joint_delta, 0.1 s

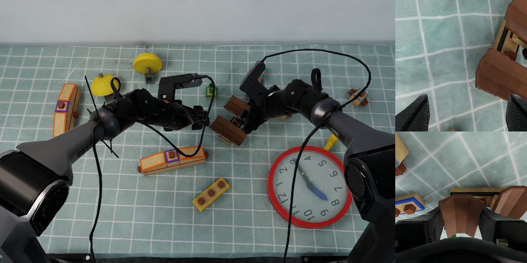R joints 14 111 -66 36 31 -68, 398 -122 48, 27 40 -88, -82 57 1, 43. L joints -31 108 -69 -45 30 11, 357 8 84, 25 -52 -82, -18 -85 49, 54. Camera -7 -3 852, 40 0 -92, 1 -100 0

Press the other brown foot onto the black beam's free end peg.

R499503498498500502457 L500500500500500500501
